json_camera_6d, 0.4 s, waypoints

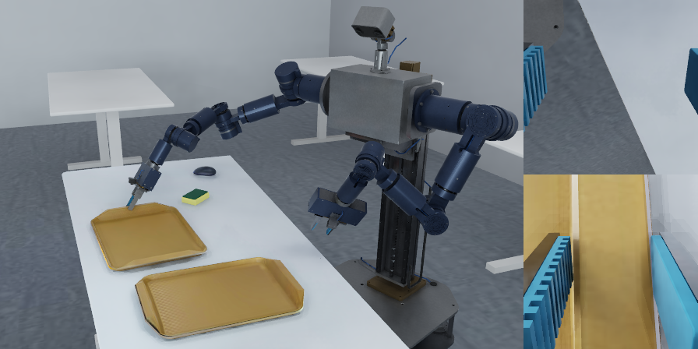R -477 113 2062, -48 87 -6, -38 -15 91, 27. L 188 171 1800, -32 60 73, -94 -29 -18, 48. Base. Head 0 52. Camera 870, 0 -94 -34
{"right": {"position": [-0.477, 0.113, 2.062], "rotation": [-0.788, -0.462, -0.407, -0.381, -0.152, 0.912], "gripper": 0.027}, "left": {"position": [0.188, 0.171, 1.800], "rotation": [-0.107, 0.746, -0.658, -0.940, -0.292, -0.178], "gripper": 0.048}, "base": [0.000, 0.000, 0.000], "head": [0.000, 0.908]}

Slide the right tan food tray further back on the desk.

{"right": {"position": [-0.494, 0.114, 2.056], "rotation": [-0.785, -0.462, -0.413, -0.392, -0.146, 0.908], "gripper": 0.044}, "left": {"position": [0.185, 0.168, 1.811], "rotation": [-0.107, 0.754, -0.649, -0.940, -0.289, -0.181], "gripper": 0.047}, "base": [0.000, 0.000, 0.000], "head": [0.000, 0.906]}
